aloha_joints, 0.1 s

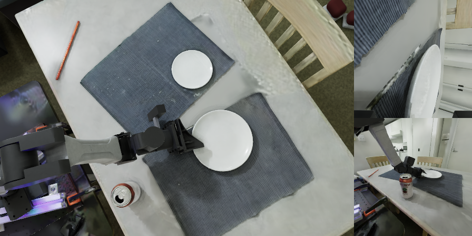R joints -14 137 69 43 0 -89, 554 -186 27, 88 -23 -42, 40 -11 91, 30. Camera 469 -217 836, 9 18 -98, 86 -50 -1
[-0.247, 2.389, 1.211, 0.746, 0.004, -1.557, 0.40]

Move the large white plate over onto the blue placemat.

[-0.246, 2.389, 1.210, 0.739, 0.005, -1.560, 0.40]
